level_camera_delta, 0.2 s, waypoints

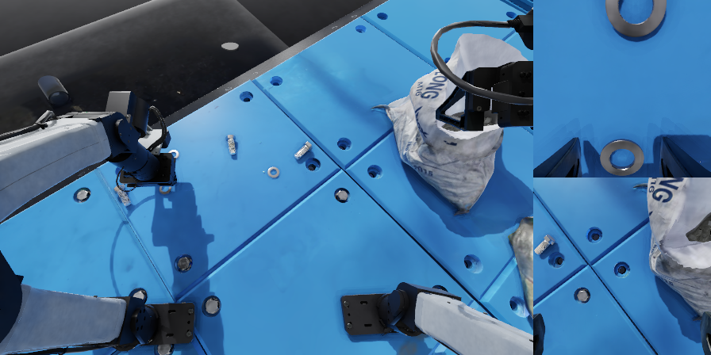R 299 266 217, -3 89 46, 100 2 4, 98. L -243 543 228, 0 99 10, 100 0 3, 51. Camera 566, 2 92 40, 100 -2 0

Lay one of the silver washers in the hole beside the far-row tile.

L501510487496500499499
